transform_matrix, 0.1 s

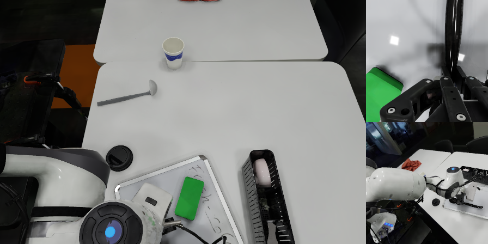R 500 -339 38, 1 2 -100, -96 -26 -2, 14. Camera 585 -363 682, 1 46 -89, 100 -5 -1
matrix: 0.264 -0.964 0.014 0.500 -0.964 -0.264 0.024 -0.339 -0.020 -0.019 -1.000 0.038; gripper: 0.014

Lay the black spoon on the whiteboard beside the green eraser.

matrix: 0.296 -0.955 0.001 0.505 -0.955 -0.296 0.009 -0.339 -0.008 -0.004 -1.000 0.031; gripper: 0.000
